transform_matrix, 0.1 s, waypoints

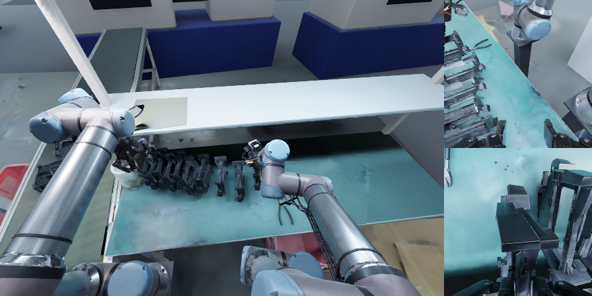R 443 -199 186, 42 4 -91, 7 100 7, 17. L 338 259 364, -29 -49 -82, -86 50 0, 49. Camera -49 -9 926, 64 -3 -77, -5 -100 0
right matrix: -0.906 0.068 0.418 0.443 0.092 0.995 0.036 -0.199 -0.413 0.071 -0.908 0.186; gripper: 0.017
left matrix: -0.412 -0.864 -0.288 0.338 -0.709 0.503 -0.495 0.259 0.573 0.000 -0.820 0.364; gripper: 0.049

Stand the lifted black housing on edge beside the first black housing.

right matrix: -0.907 0.061 0.417 0.442 0.083 0.996 0.036 -0.195 -0.413 0.067 -0.908 0.140; gripper: 0.000
left matrix: -0.412 -0.864 -0.289 0.338 -0.712 0.504 -0.490 0.260 0.568 0.004 -0.823 0.363
